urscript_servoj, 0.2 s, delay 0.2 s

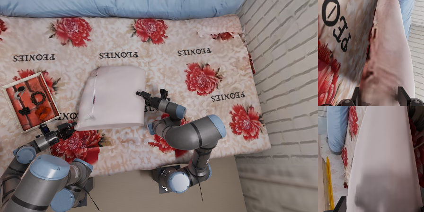R joints -76 -120 -131 42 129 72, 544 -132 123, 51 77 -39, -24 -31 -92, 88. L joints -31 -93 -142 -100 33 53, 389 254 99, 46 -86 -23, 34 -7 94, 58. Camera 158 -12 1325, 25 -20 -95, -12 -98 17
servoj([-1.3221, -2.1026, -2.2925, 0.7386, 2.2460, 1.2593]) # right
rq_move(0) # right
servoj([-0.5445, -1.6299, -2.4730, -1.7484, 0.5785, 0.9225]) # left
rq_move(87) # left

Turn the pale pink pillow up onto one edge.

servoj([-1.2504, -2.1008, -2.3592, 0.9234, 2.1469, 1.2426]) # right
servoj([-0.5797, -1.5894, -2.6155, -1.2517, 0.6479, 0.8184]) # left
rq_move(80) # left
